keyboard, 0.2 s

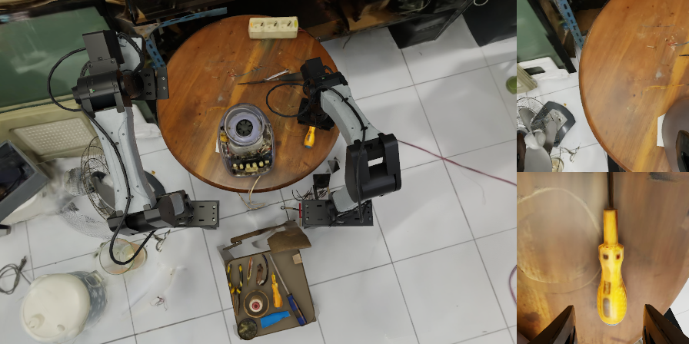R 157 1035 348, 0 100 -3, 97 -1 -25, 44. L -273 798 371, 0 88 48, 100 0 1, 98. Camera 1104, 0 98 19, 100 0 0

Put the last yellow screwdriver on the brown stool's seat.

R> x1 L> x1
